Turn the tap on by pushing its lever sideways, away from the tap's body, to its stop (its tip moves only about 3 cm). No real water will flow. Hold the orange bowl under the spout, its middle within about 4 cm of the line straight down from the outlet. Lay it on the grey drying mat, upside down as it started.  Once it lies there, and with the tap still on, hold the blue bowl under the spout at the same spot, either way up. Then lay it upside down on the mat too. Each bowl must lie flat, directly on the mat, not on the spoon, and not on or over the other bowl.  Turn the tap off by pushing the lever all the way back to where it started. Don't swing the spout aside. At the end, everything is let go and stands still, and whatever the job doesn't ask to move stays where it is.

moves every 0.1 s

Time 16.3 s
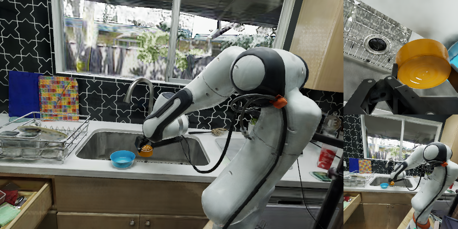C516 R478611463474590536419501441070e557501359

R480494536504512498490
R477498541504513499490
R473497548506515500490
R476498543505513500490
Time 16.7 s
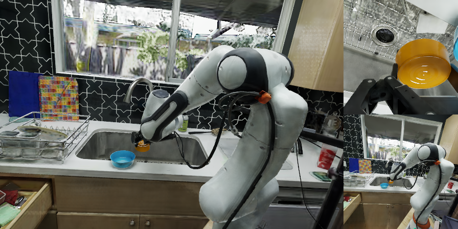C516 R473609471479588543413504451070e551501364

R474498544505513501490
R473497546506513502490
R471496550507515502490
R476497543506513501490
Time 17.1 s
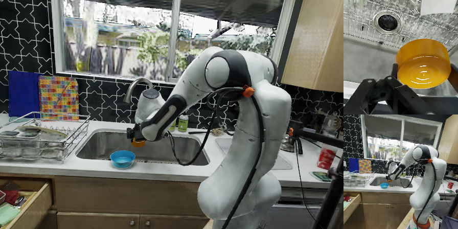C516 R466608481482585550408504461070e546503373

R476497545506513501490
R476496548506514501490
R474494552508516501490
R477494545507514500490
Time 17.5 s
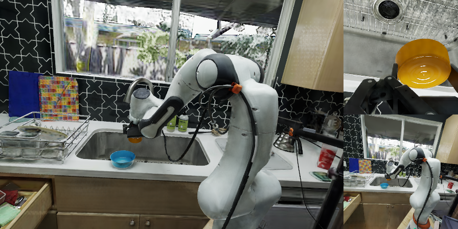C516 R461607490486582555404504471070e543505381

R475495546507514501490
R474494548508514501490
R473493553509516501490
R478494547508514501490
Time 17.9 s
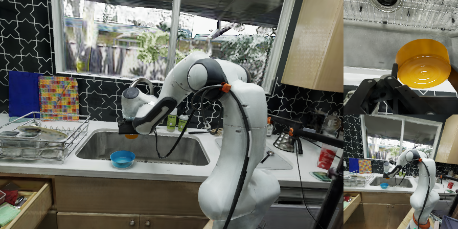C516 R453606501493579561401503484070e537509390

R477494549508514501490
R476494551509515501490
R475492554510516501490
R478493548509514501490
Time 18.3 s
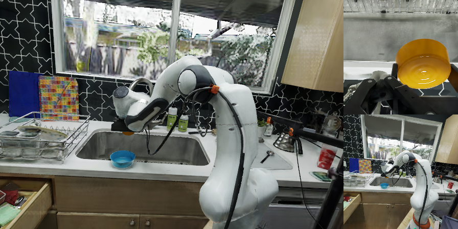C516 R446605511499575566400502496070e531515397

R480494546509512501490
R483494542509511501490
R487493540509511500490
R489493536508510500490
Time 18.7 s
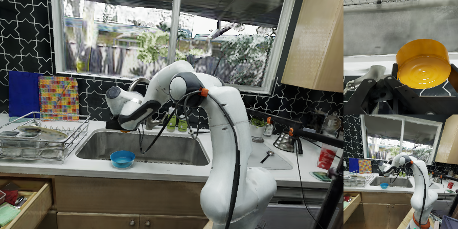C516 R441605519503573569400501504070e525521402

R491493532507509500490
R493493529507508500490
R495493526506508500490
R497493525506507500490
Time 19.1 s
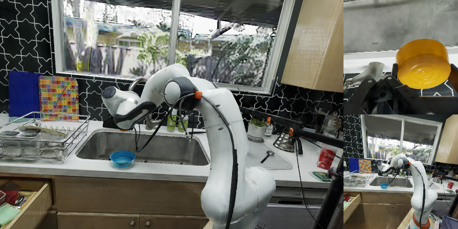C516 R438604523506571570400501508070e521525405

R497493524506507500490
R498493523506507500490
R499493521506506500490
R501494518505506500490
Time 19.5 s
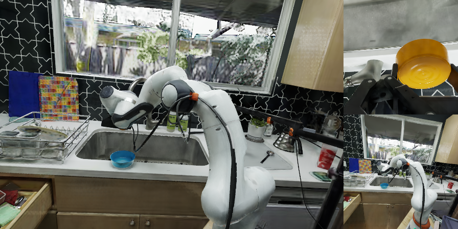C516 R436604526507570571401500510070e519527406

R503494515505505499490
R504494514505505499490
R505494513505504499490
R505494513505504499490
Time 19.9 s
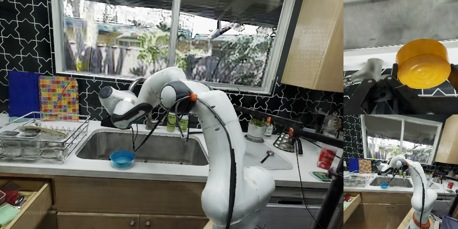C516 R436604527509569572401500512070e519528407

R504496511504503500490
R502498507502502500490
R501499504
hold
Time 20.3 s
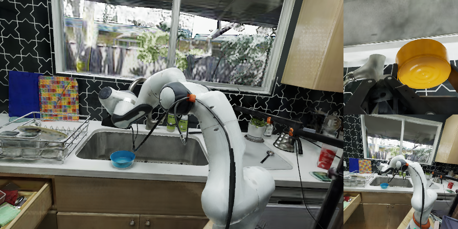C516 R437603530511567573401500514070e518529408

hold
hold
hold
hold
R500500498
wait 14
R511500502500502500490e503497499
R537499509500506499490e511491498
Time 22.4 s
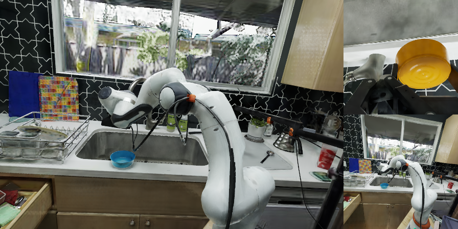C516 R437603530511567573401500515070e519529408

R578498518500514498490e522482496
R626496525501522498490e535471492
R606496518501518499490e531474491
R635495511502523500490e539467485
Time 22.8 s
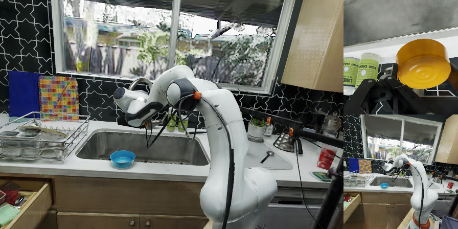C516 R463603538525566571405504530070e525526408

R665495498502529500490e546462476
R631496492502523500490e536468477
R661496478502528500490e543465469
R608496476502520501490e530474474
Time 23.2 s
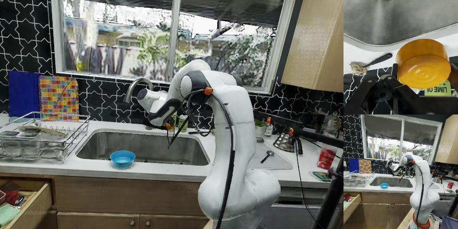C516 R511602539546565560418505557070e537517404

R641499459503527501490e536470465
R599499465503519501490e526478472
R634502445503527501490e533475462
R594500456503519502490e524481470
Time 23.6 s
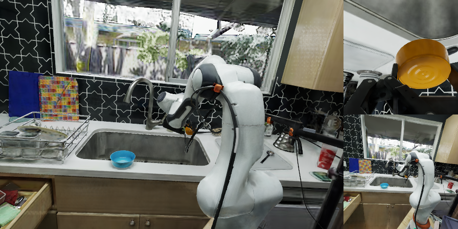C516 R548603529560565547434505575070e546510397

R621503435503526502490e530479460
R632507415504530503490e532478451
R602505429503524502490e524483459
R598507418503524503490e523484454
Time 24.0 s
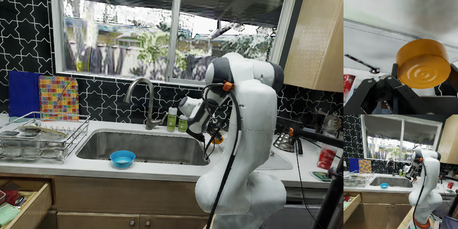C516 R585606509570565529458505591070e554505387

R581508417504523503490e518486454
R570510419504522503490e515489456
R551507436504516503490e512492464
R526502462504509502490e507495474
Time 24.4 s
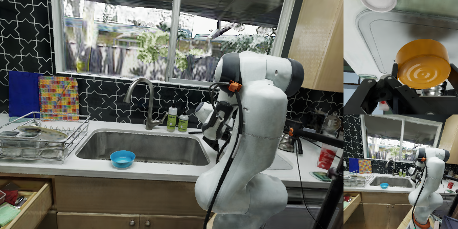C516 R607610487573567514478504597070e559503378

R507497484504504501490
R498496497504501501490
R498496502504500500490
R498496504503500500490
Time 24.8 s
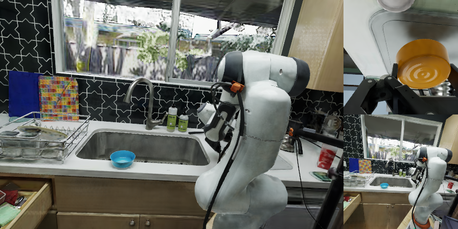C516 R608610484573567513480502598070e559502374

R498496505503500500490
R499496504
R500497504
R501498503
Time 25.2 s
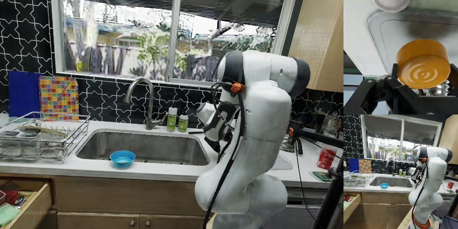C516 R607609484573567515480501598070e559502374

R502499502
hold
hold
R500501502
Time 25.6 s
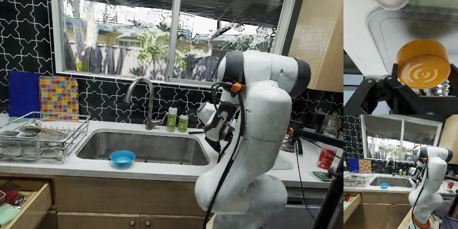C516 R608609484573567515480500598070e560502374

R499501502
R499501502
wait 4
R507510501
R512518501
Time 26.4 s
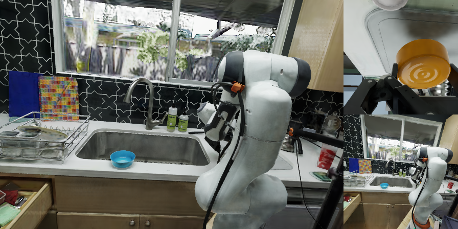C516 R608609485573567515479500598070e560502374

R515524501
R512523500
R511522500
R510519500
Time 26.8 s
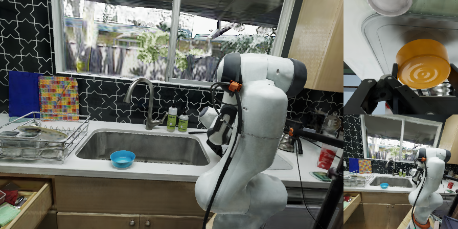C516 R611615485573567515479500598070e560503378

R510516501
R510514501
R509513501
R508512501
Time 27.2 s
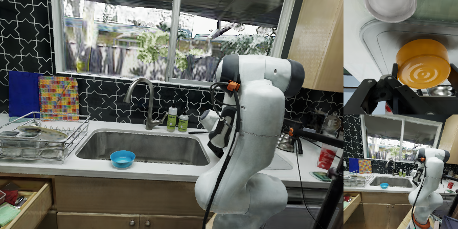C516 R613618485573567515479500598070e560503380

R508512502
R508512502
R507511501
R506511501
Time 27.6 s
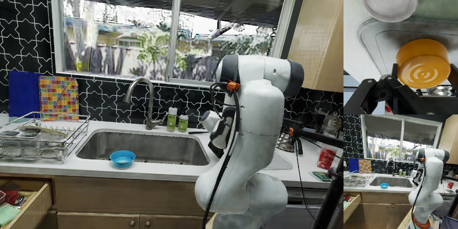C516 R614619485573566516479500598070e560503381

R505511500
R505511500
R505511500
R505511500
R504511500
R502511499
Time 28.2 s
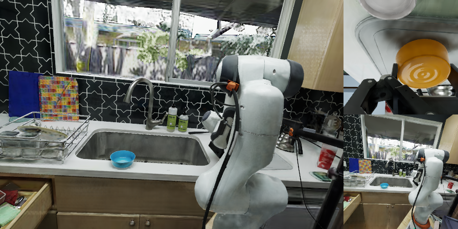C516 R615619486573566516479499598070e561504382

R501510499
R500510499
R499510498
R499509498
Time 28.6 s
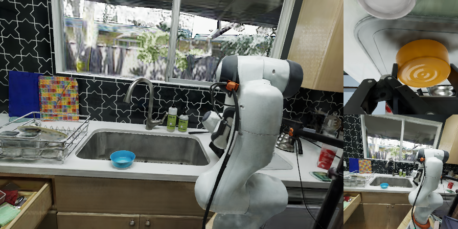C516 R616619486573566516480499598070e561504382

R498509498
R498509498
R498509498
R498509498
R498509498
R498509498
R498509498
R498508498
R498508498499500501518
R498508498499500501518
R498508498499500501518
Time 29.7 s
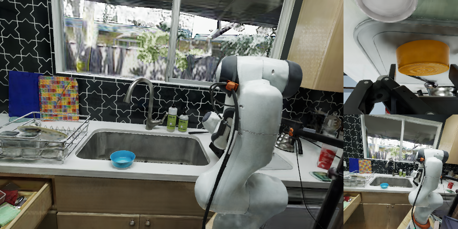C516 R616621486573567515480500598080e561504383

R498505498500500501512
R497498500
R498492501
R498490501
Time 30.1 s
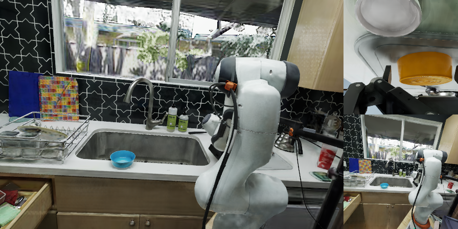C516 R616624485572567514480501598088e561505385

R498490501
R499492500
R500494499
R500498497
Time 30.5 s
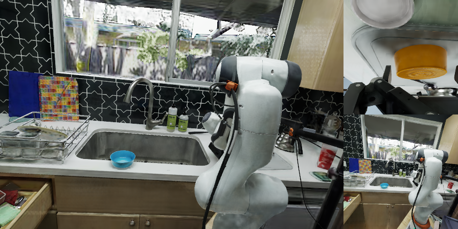C516 R615621486572567516480499598088e561504383

R500500497
R487481494
R475461491
R476462490
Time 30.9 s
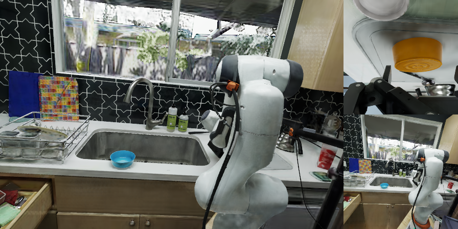C516 R613616487573566517479498598088e560503381

R480472489
R489488488
R495500489497502501500
R497505491496502501500
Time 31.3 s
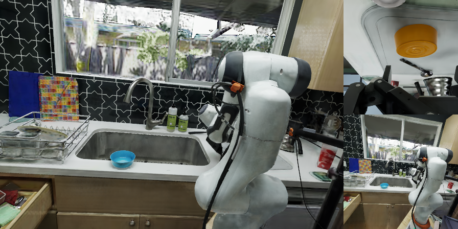C516 R610610485573566518479498598088e560502374

R497505495497501501500
R497502499
hold
hold
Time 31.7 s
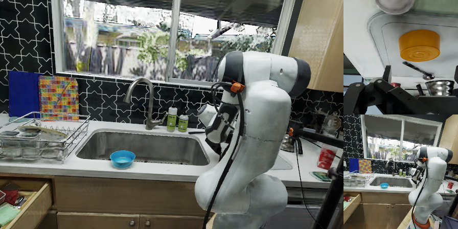C516 R608611484573567515479500598088e560502374

R502500502
R502499502
R501499503
R500499503
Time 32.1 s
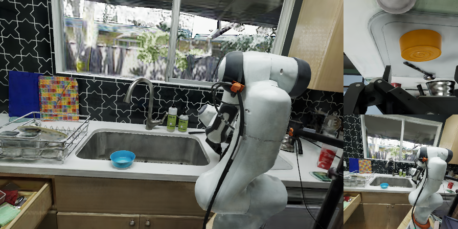C516 R609611483573567515480500598088e560502374

R500499503
R500499503
R501499503
R501500502
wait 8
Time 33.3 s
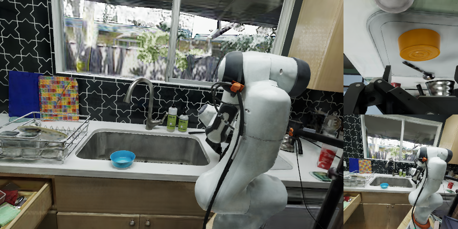C516 R609611484573567515479500598088e560502375

hold
R492500503501499500500e499500500
R470500510502494499500e496500499
R435500518504487498500e492499497
R395500524506478498500e488499493
R359500521509471497500e485498489
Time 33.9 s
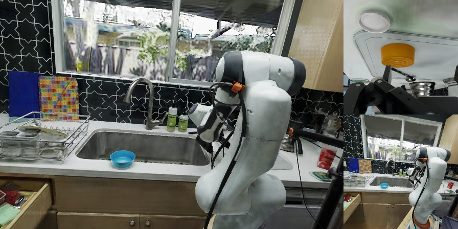C516 R590611490570566526466499594088e557502375

R391500510508477497500e490498489
R377500497510474498500e491498483
R363497482512469499500e493497478
R394495481510475499500e496497479
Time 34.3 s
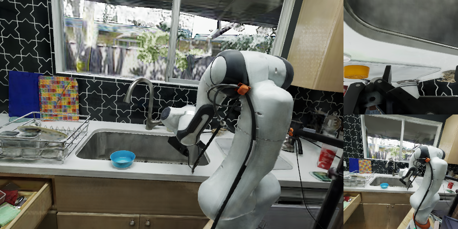C516 R549613492560563550441493580088e553502373

R372495464512470501500e498497474
R363493447513466502500e501497471
R397493454511474502500e503497475
R389493437511471504500e506497473
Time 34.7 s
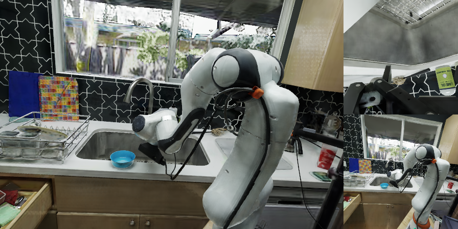C516 R508613480540559571419485557088e550502369

R393492425511469505500e509497473
R390491412512465506500e511497473
R424493430509474505500e512498477
R440493433508477506500e514498480
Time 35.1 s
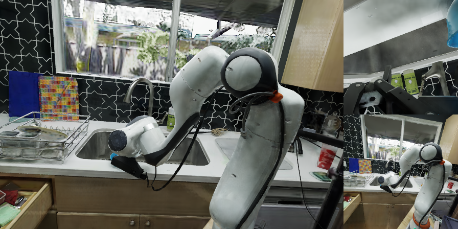C516 R478613460515555582407479531088e549501364

R458492445507482505500e515498483
R469492456506485505500e514499486
R484493470505490504500e513499489
R497493485504495503500
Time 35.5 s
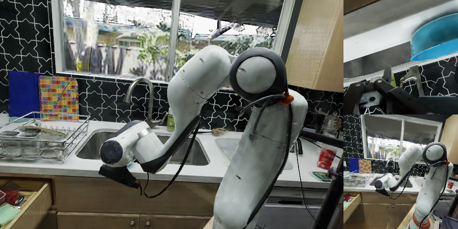C516 R465612446501552585404475516088e550501362

R505494494504497502500
R506494497504498502500
R507495497503499502500
R507495497503499502500
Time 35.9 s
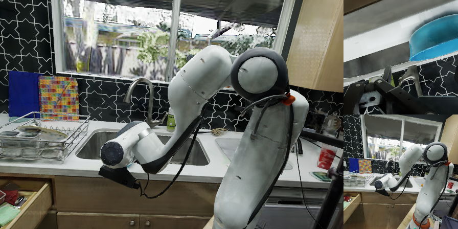C516 R465612445499551586404474514088e551501361

R506495497503499502500
R505495498
R503496498
R501498499
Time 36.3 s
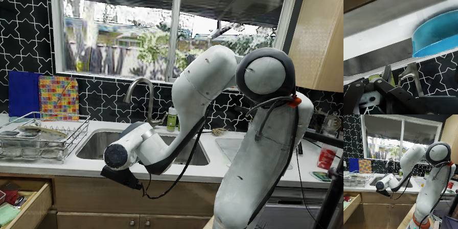C516 R467611445498549587405472513088e553501360

hold
R498501501
R498502502
R498502502
R499502502
R498502502
R498502502
R498502501
R498502501
R497501501
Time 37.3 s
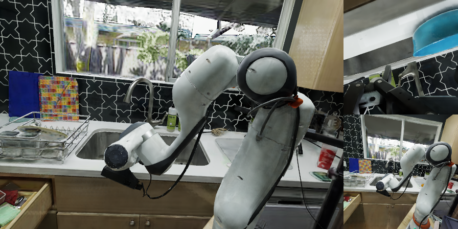C516 R467611444498549587405473513088e554501360

R497501501
R497500501
R498500501
hold
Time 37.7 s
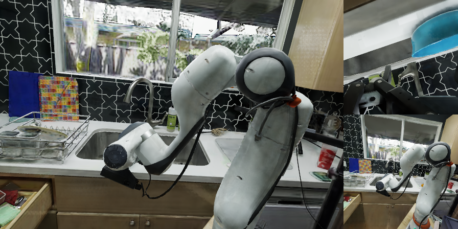C516 R466611445498549587405473513088e553501360

hold
hold
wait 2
R501507505500500500460
R502512510500500500460
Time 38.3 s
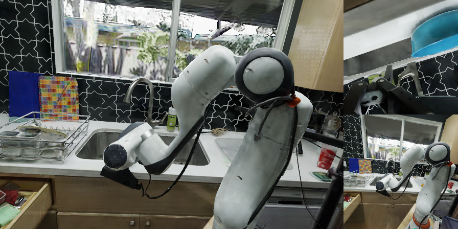C516 R466611445498549587405473513080e552501361

R502516513500500500460
R502518513499500500463
R500517511498500500472
R499514509498500501482
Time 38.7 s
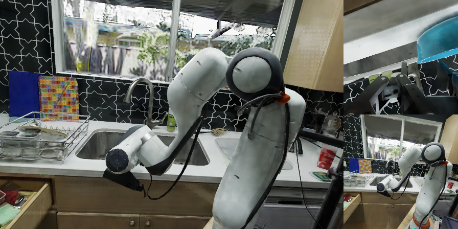C516 R468615449498548588405473513042e549501363

R498512508498500501491
R499511508
R499511507
R500511507
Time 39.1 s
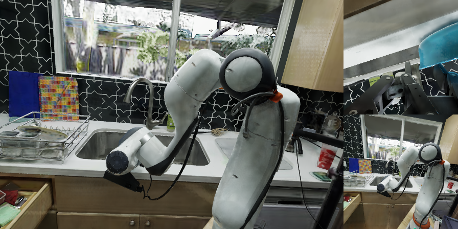C516 R468617451499548588405473513038e546502365

R499509505
R499506503
R499504502
R499503501
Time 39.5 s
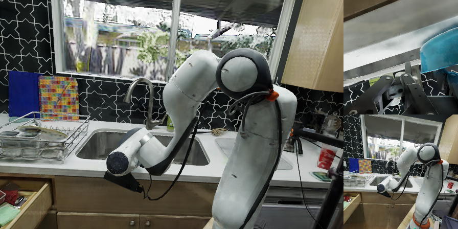C516 R467618451499548588405473513038e545502365

R499503501
R499503501
R500502501
hold
